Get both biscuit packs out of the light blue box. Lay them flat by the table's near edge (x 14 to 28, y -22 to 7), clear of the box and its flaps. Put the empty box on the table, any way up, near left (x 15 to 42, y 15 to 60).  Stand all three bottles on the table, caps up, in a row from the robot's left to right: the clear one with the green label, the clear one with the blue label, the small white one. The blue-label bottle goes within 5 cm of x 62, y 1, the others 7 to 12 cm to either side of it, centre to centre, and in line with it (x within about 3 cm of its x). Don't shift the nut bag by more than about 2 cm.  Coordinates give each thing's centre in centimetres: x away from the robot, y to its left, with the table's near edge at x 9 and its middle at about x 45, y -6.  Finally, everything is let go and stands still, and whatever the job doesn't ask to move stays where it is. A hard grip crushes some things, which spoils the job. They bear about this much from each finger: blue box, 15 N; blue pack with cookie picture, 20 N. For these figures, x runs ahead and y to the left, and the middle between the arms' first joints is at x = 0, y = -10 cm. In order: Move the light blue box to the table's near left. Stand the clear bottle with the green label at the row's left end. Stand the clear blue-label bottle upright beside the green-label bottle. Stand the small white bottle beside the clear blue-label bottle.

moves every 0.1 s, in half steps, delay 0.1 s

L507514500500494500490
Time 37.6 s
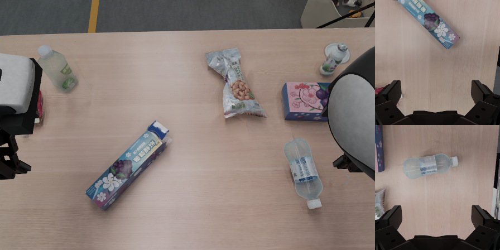C566 R559628299499600496501496400085e565540184 L436625296501600501506501400085e440541177

L514528502502488499490
L531560501502474496493
L547590502502464493500
L564620501501454492500
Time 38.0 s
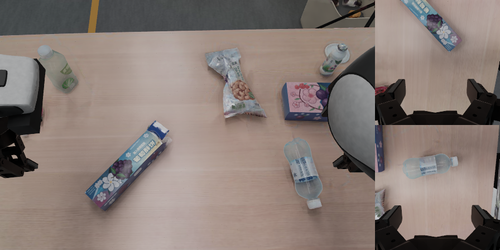C566 R559628299499600496501496400085e565540184 L439629296502600503515503401075e441540178

L571640501501446492500
L573648500501442492500
L571652501501440492500
L565652503500438490500
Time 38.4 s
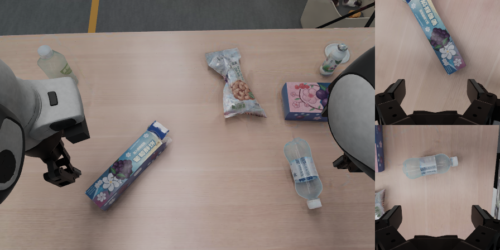C566 R559628299499600496501496400085e565540184 L449649297506600506541504409075e442537186

L558654503500438490500
L545648506498442491500
L536644508498446491500
L526620508497456492500
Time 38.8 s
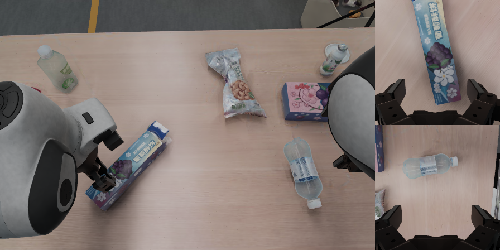C566 R559628299499600496501496400085e565540184 L456668298508599511566503425075e444534202

L518598507496466495500
L512566506496478498500
L511538504498486497500
L510518507499492498500
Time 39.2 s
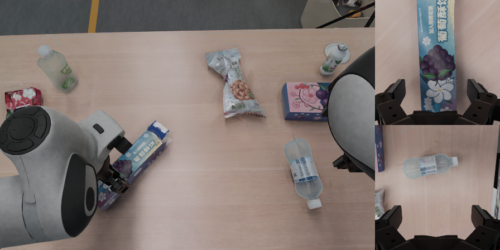C566 R559628299499600496501496400085e565540184 L457679298508599510574501433075e444533217

L510510507
L509506506
L508508504
L507508502
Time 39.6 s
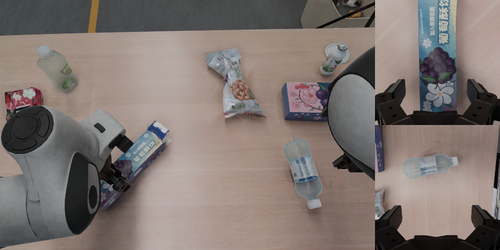C566 R559628299499600496501496400085e565540184 L458679299508599510576500434075e444533220

L506508501
L506508501
L506508501
L506508501
L506508501
L506508501
L506508501
L504506502
hold
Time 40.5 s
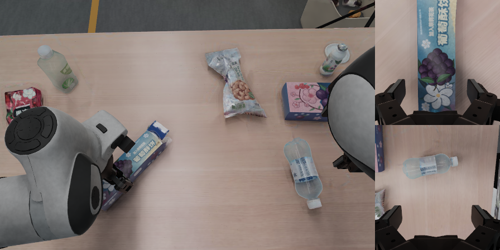C566 R559628299499600496501496400085e565540184 L458681299508599510576500435075e444533221

hold
hold
hold
hold
hold
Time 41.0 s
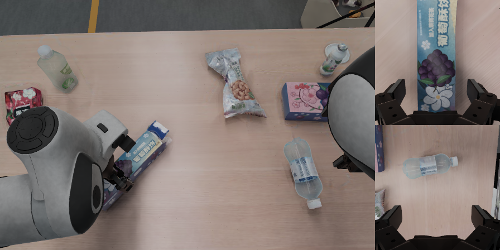C566 R559628299499600496501496400085e565540184 L459681299508599510576500435075e445533222

hold
L501510502
L502522503
L505538504
L506548505
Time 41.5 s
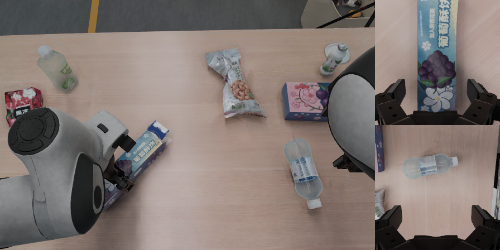C566 R559628299499600496501496400085e565540184 L459682300508599511577501436075e445534224

L505542506
L503540508
L502534509
L502530509
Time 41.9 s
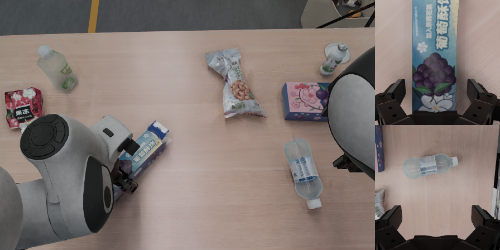C566 R559628299499600496501496400085e565540184 L460688300508599510577500437075e446535232

L502524506
L502522506
L502522506
L500522507
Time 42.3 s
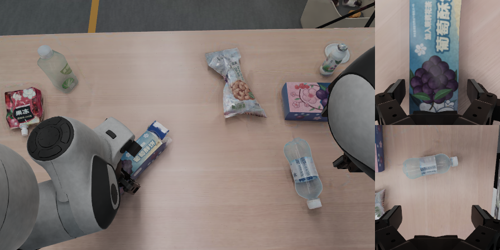C566 R559628299499600496501496400085e565540184 L460691300508599510577500437075e446536237

L499520506
L498514507
L495508506
L492504506
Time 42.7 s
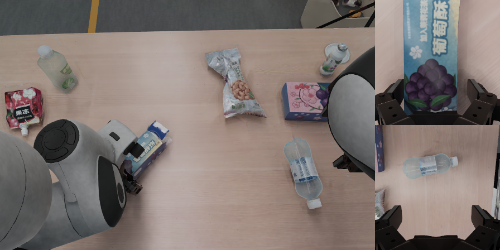C566 R559628299499600496501496400085e565540184 L461693300508599510577500436075e447538241

L492502506
L492500506
L492500506
L492500506
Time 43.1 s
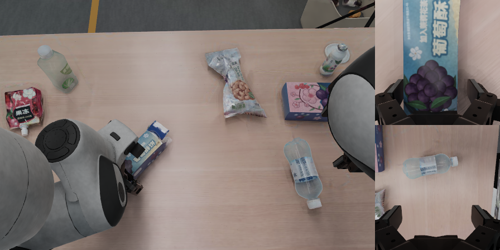C566 R559628299499600496501496400085e565540184 L461694300508599510577500436075e447538241

L491500504
L491500504
L492500503
L494500502
L495500504
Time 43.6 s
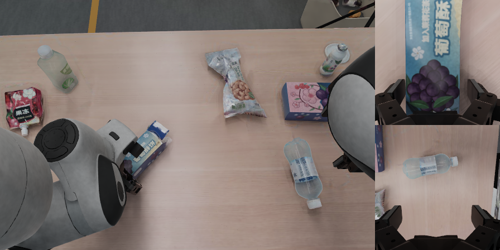C566 R559628299499600496501496400085e565540184 L461694301508599510577500436075e447538241

L495500504
L495500504
L494500502
L494500502
L496500501
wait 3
L497498502
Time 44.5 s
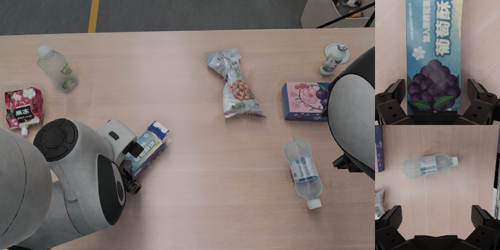C566 R559628299499600496501496400085e565540184 L461694301508599510576500435075e447538241

L498494501
L498492501500500500478
L500488500500500500478
L499486498500500500481
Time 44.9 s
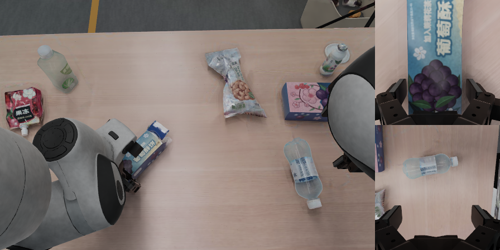C566 R559628299499600496501496400085e565540184 L460693301508599510576500435063e447538241

L499484498500500500491
L499482498
L499480498
L498480497
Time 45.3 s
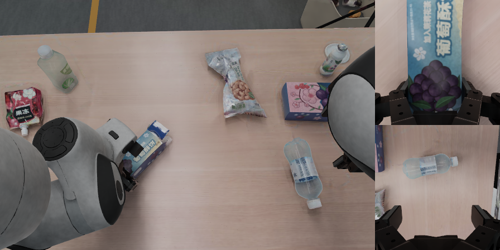C566 R559628299499600496501496400085e565540184 L460693302508599511576501435053e447538241

L499482496
L501484492
L501484492
L503486490
L503486490
L503486490
L503486490
L503486490
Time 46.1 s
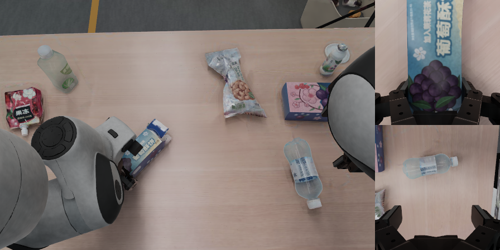C566 R559628299499600496501496400085e565540184 L460693302508599511576501435053e446537240

L501486492
L500488490
L500492493
L498496494
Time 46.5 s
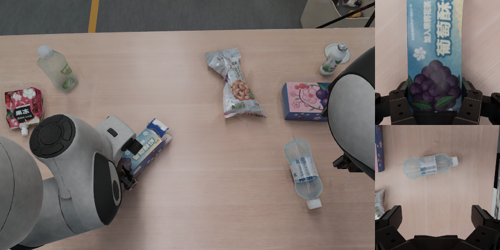C566 R559628299499600496501496400085e565540184 L460691302509599511576500435053e446537238

L499500496
hold
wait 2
R504502502499496506500 L500482497500502497500
R505506504500492510500 L500462497
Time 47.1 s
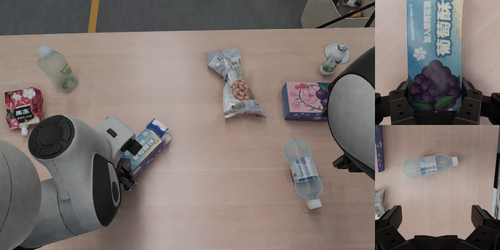C566 R560628299499600496501496400085e566540184 L460691301509599510576500435053e446536235

R512512509499482521500 L503434490503512500500
R514518512497474530500 L502410483504522505500
R516526518496468541500 L504420469503534513500
R517530525495464546500 L504436459500544520500
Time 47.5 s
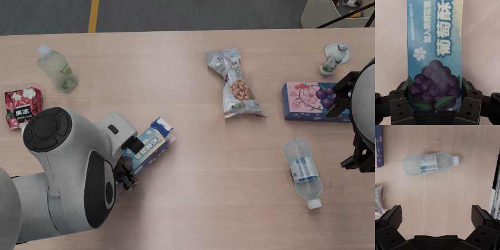C566 R563629299489599495511496401085e568539187 L463682300509599509569500428053e445534225

R515530529495464546500 L506456452498550524500
R516528531496464544500 L508468451495552526500
R509522526497470535500 L509474453495554526500
R504516522496474528500 L509476456495556526500
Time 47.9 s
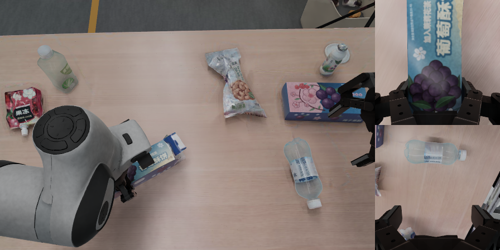C566 R567633301469595491527500404085e573537194 L465676292499600505547505412053e446533210

R497506515495482519500 L510476457495558526500
R492500509494488512500 L511476459495560526500
R489498506496492508500 L516474458495562526500
R490496503496494505500 L518474458495562526500
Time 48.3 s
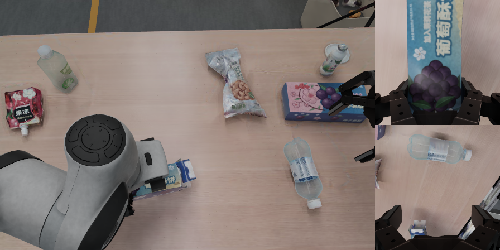C566 R568635303464593488533501406085e574535200 L467673286487599504520507402053e447534201

R488496501496496505500 L518474458495562526500
R490496500496496505500 L518474458495562526500
R490498500496496505500 L523474457495560529500
R490498500496496505500 L528474458496558534500
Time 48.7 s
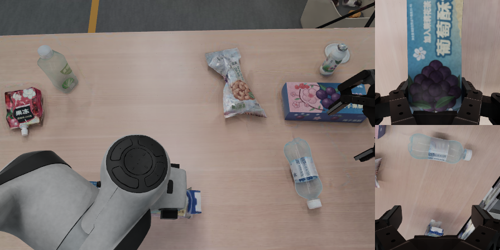C566 R568634303464593488533501406085e574535200 L469671280476597506494504400053e446535194

R490498500496496505500 L549474462500544543500
R491498502496496505500 L570472467506532551500
R491498502496498505500 L588472473510518553500
R491498502496498505500 L599476477512508551500
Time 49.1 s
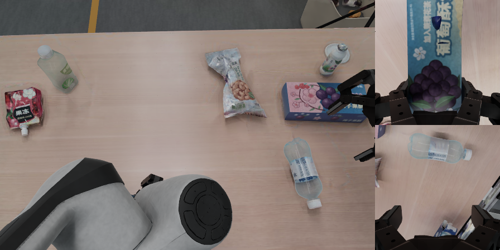C566 R568634303464593488533501406085e574535200 L475666272453587516471502404053e448537189

R491498502496498505500 L591488484508502540500
R490498500496498505500 L580500489501498527500
R490498500496498505500 L556512495493496513500
R493500500 L539516495489496506500
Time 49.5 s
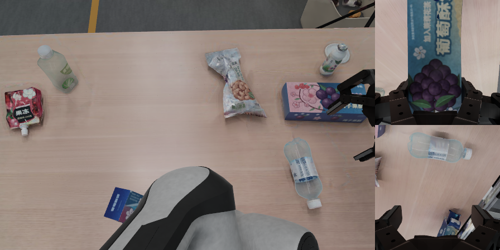C566 R568634303464592487533500406085e574535200 L484662271438574524469505405053e454536195

R496500501 L526518495488496501500
R496500501 L521516494492498499500
R496500501 L520514493492500499500
R496500501 L520512493493500498500
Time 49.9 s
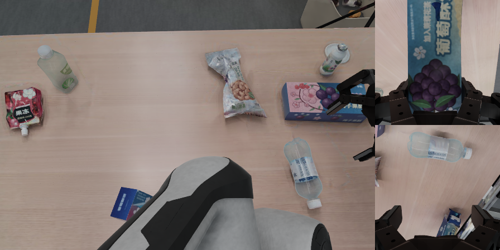C566 R568634303464592487533500406085e574535201 L485663271437574522471503404053e456535201

R494498499 L518510494493502498500
R496500501 L519510495493502498500
L519510495493502498500
L519510495493502498500
